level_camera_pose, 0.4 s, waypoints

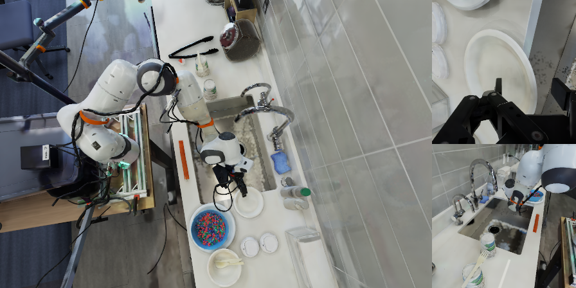R 132 1056 19, 25 71 -65, -26 70 66, 64. Camera 1244, 0 97 25, 100 0 0
R533764255525571435474570566064

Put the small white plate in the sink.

R536764257525571434474571566003
